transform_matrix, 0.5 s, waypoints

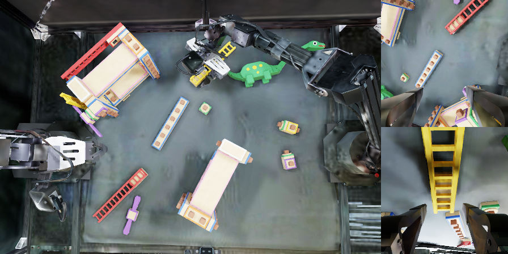R 242 33 35, -44 40 -80, -70 -71 3, 53. L 0 272 258, 0 -31 -95, -3 95 -31, 53. Camera -6 5 862, 10 6 -99, 0 -100 -6
right matrix: 0.560 -0.703 -0.439 0.242 -0.578 -0.711 0.401 0.033 -0.594 0.029 -0.804 0.035; gripper: 0.053
left matrix: -1.000 -0.032 -0.002 0.000 -0.029 0.949 -0.315 0.272 0.012 -0.315 -0.949 0.258; gripper: 0.053

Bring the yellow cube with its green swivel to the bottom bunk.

right matrix: 0.589 -0.693 -0.416 0.256 -0.568 -0.721 0.396 0.000 -0.575 0.003 -0.818 0.140; gripper: 0.037
left matrix: -1.000 -0.031 -0.002 0.000 -0.029 0.949 -0.314 0.272 0.012 -0.314 -0.949 0.258; gripper: 0.054
